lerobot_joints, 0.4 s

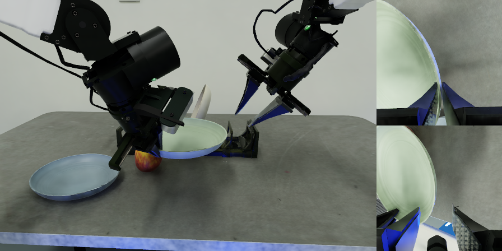R joints 17 85 75 -64 -35 26, 274 -120 178, 4 61 -79, -7 -79 -61, 34. L joints -64 80 58 -43 -22 54, 203 45 128, 50 -21 -84, -78 33 -54, 5. Camera -224 -51 326, 94 8 -32, 9 -100 0
{"right_j1.pos": 17.2, "right_j2.pos": 84.9, "right_j3.pos": 75.3, "right_j4.pos": -63.6, "right_j5.pos": -34.8, "right_j6.pos": 25.6, "right_grip.pos": 38, "left_j1.pos": -64.1, "left_j2.pos": 79.5, "left_j3.pos": 58.0, "left_j4.pos": -42.8, "left_j5.pos": -21.8, "left_j6.pos": 53.7, "left_grip.pos": 5}

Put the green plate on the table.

{"right_j1.pos": 23.8, "right_j2.pos": 86.7, "right_j3.pos": 66.4, "right_j4.pos": -46.7, "right_j5.pos": -32.2, "right_j6.pos": 33.9, "right_grip.pos": 26, "left_j1.pos": -64.1, "left_j2.pos": 79.5, "left_j3.pos": 58.0, "left_j4.pos": -42.8, "left_j5.pos": -21.8, "left_j6.pos": 53.7, "left_grip.pos": 0}
